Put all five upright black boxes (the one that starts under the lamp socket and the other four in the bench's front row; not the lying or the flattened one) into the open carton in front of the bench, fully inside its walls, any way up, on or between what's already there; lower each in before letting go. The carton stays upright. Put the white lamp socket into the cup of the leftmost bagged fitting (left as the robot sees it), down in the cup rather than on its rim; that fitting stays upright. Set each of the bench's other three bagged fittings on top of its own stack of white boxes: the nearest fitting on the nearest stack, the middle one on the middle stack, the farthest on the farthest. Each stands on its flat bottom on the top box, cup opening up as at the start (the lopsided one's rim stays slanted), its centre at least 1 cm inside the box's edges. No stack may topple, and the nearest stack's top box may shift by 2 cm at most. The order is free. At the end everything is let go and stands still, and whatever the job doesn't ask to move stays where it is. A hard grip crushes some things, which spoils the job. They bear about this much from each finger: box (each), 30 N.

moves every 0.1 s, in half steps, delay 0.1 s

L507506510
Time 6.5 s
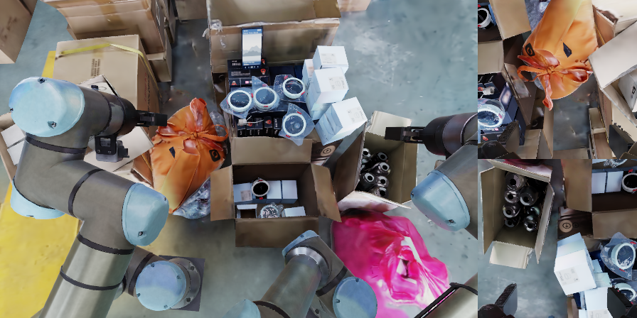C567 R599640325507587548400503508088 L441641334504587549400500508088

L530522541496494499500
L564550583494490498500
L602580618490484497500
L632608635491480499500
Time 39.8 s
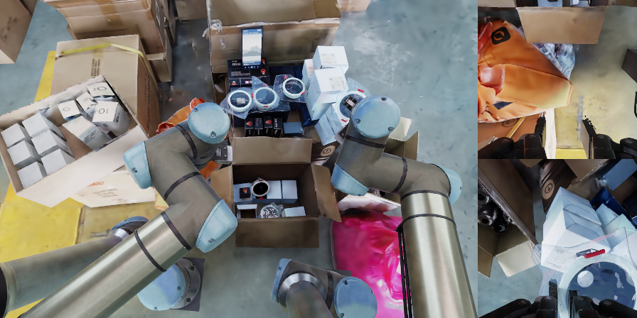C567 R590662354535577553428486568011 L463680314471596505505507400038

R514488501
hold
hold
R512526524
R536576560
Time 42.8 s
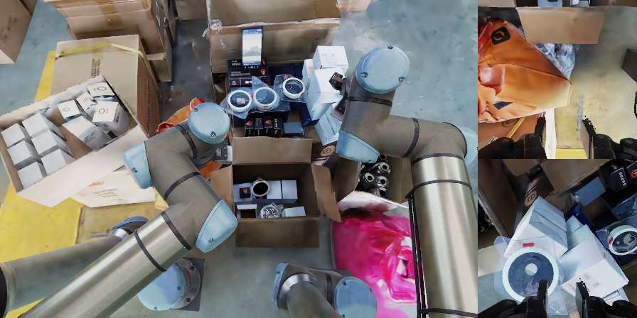C567 R577652364523584549417490555030 L463680314471596505505507400038

hold
R490506510497494500500
R462524539487480501500
R421550576475460504500
R382580602465442504500
R354602610461432506500
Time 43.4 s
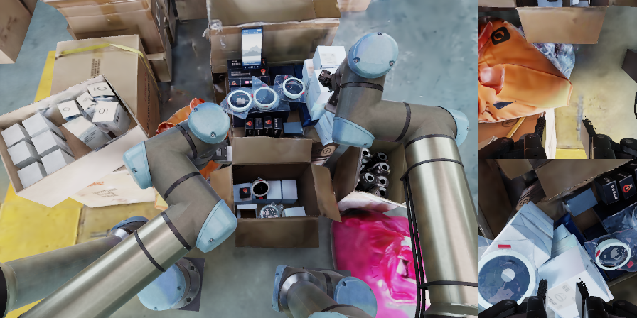C567 R568658372514589543410494542030 L463680314471596505505507400038

R340618602461430506500
R343618584464434509500
R367604562471446509500
R410570536481464506500
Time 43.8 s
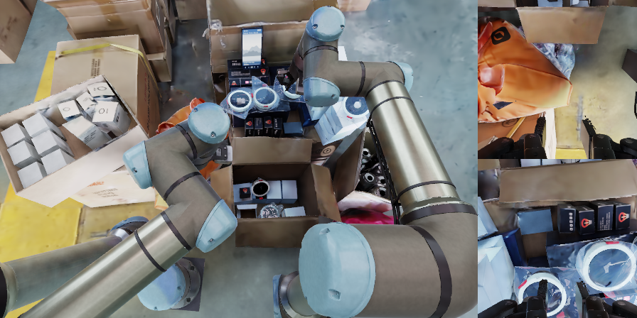C567 R540679389496597523400495502030 L463680314471596505505507400038

R459532515492484501500
R489508505
hold
hold
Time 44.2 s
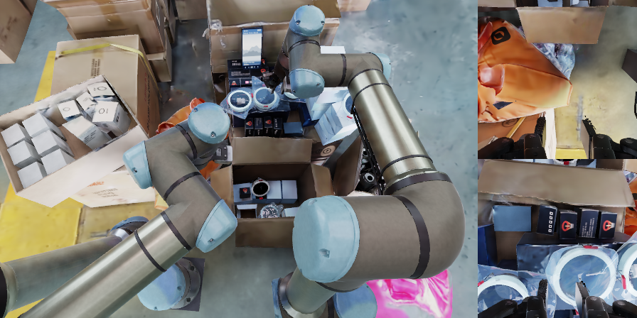C567 R532685393492598517401493491030 L463680314471596505505507400038

hold
R500532507
R500590517
R500616517
R500576510
R500524503
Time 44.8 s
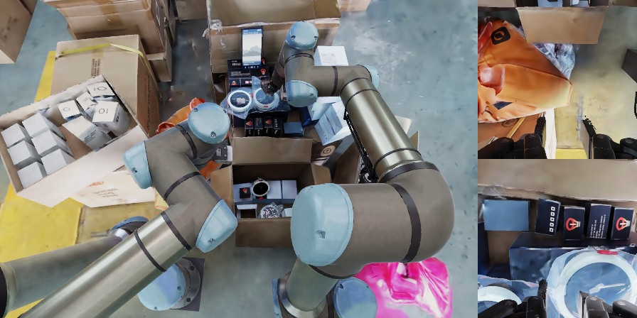C567 R532698395492598517401493491030 L463680314471596505505507400038

hold
hold
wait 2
R500500500500500500470
R500500500500500500470
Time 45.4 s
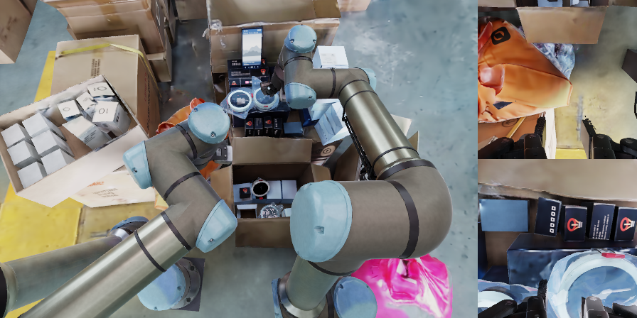C567 R532700395492598517401493491029 L463680314471596505505507400038

R500498500500500500472
R500498500500500500487
R500498500500500500490
R500498500500500500490
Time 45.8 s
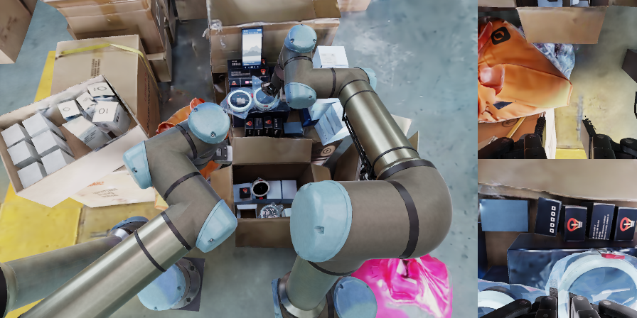C567 R532700395492598517401493491011 L463680314471596505505507400038

R501490498500500500490
R501482498
R502464497
R503452500
R510428497
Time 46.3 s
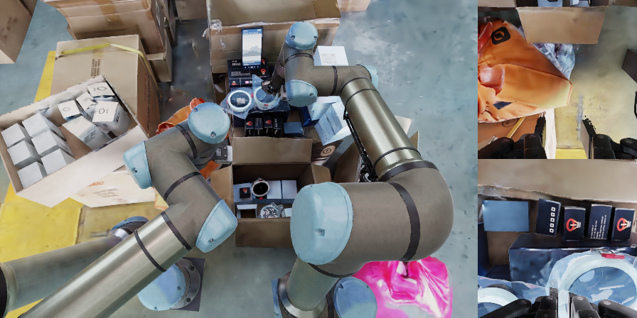C567 R532696395492598516401493491011 L463680314471596505505507400038

R515414496
R534400495
R548400495
R568408495
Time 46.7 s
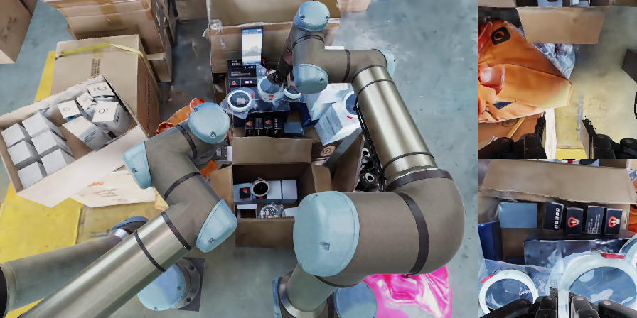C567 R536682394492598516401494491011 L463680314471596505505507400038

R576414493
R585424495
R587426496
R590430496
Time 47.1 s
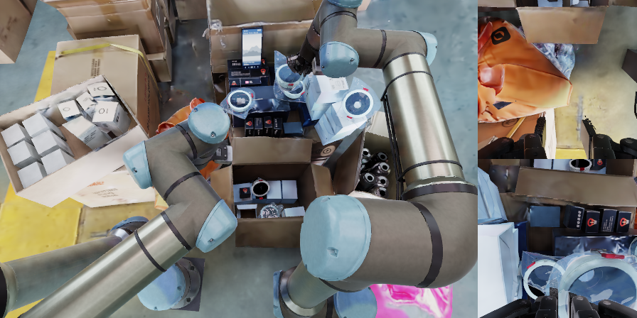C567 R550667393492598516401493491010 L463680314471596505505507400038

R591430494
R586434493
R580438496
R567450496
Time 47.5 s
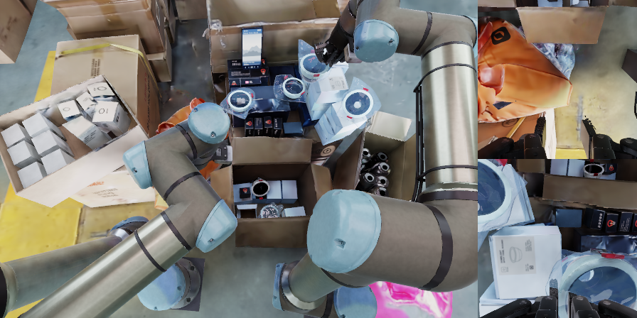C567 R566655393492598516401493491010 L463680314471596505505507400038

R556458498
R531478498
R513490499
hold
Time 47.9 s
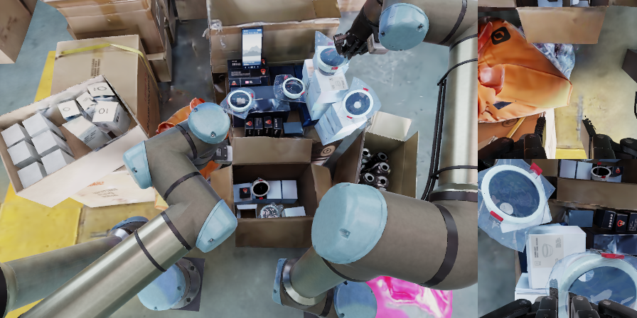C567 R575649392492598517401494491010 L463680314471596505505507400038

hold
R520526502
R561576507
R577596506
R549564503
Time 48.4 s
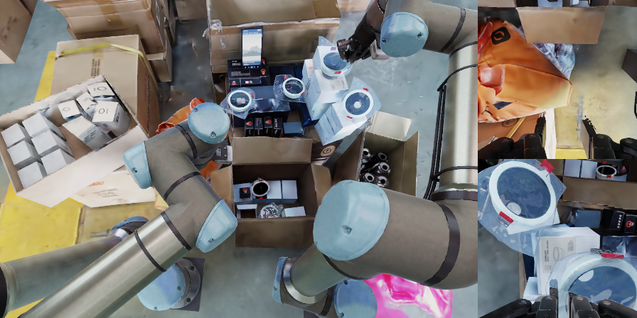C567 R581656393492598517401494491010 L463680314471596505505507400038

R514520501
hold
hold
hold
R500502500500500500520
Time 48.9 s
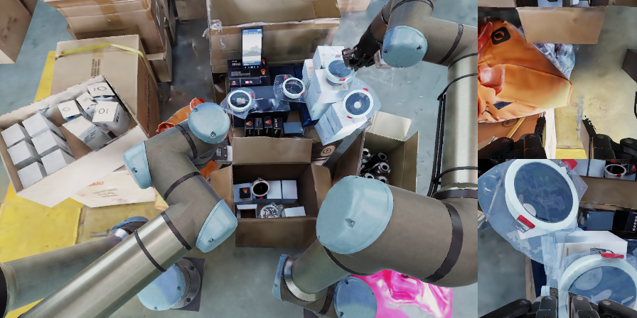C567 R585661393492598517401493491010 L463680314471596505505507400038

R500500500500500500520
R500500500500500500520
R500500500500500500510
R500488500
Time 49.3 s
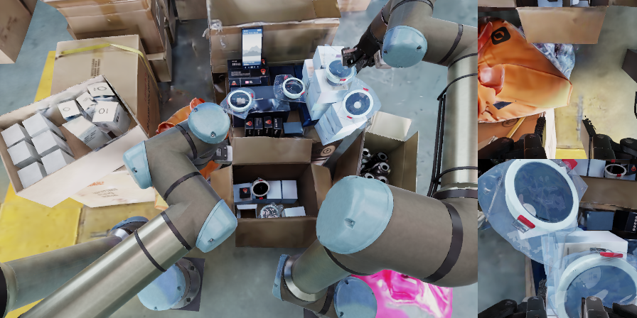C567 R585661393492598517401493491030 L463680314471596505505507400038

R500478500
R494458501
R489450502
R464438509498492496500
